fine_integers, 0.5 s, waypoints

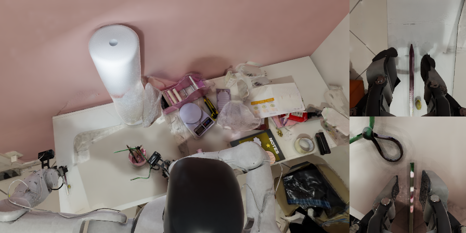R 297 96 29, 20 36 -91, 87 -50 0, 31. L 241 643 27, 36 16 -92, 40 -92 0, 32. Camera 66 53 1303, 38 1 -92, 8 -100 2
29691,9550,2887,-24914,-14481,-5353,3053,24127,64350,2696,-29316,-6137,-6063,3194

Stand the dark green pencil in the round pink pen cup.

29855,9343,1476,-24907,-14476,-5326,2744,24117,64351,2685,-29323,-6135,-6048,3322
